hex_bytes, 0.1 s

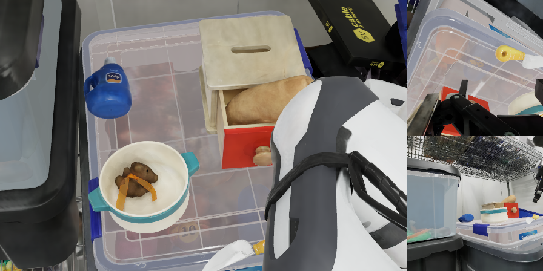R 131 688 428, -33 90 27, -75 -8 -66, 78. Camera 1030, 0 79 62, 100 0 0

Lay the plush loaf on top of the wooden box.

7C57807C87B277B74F15B
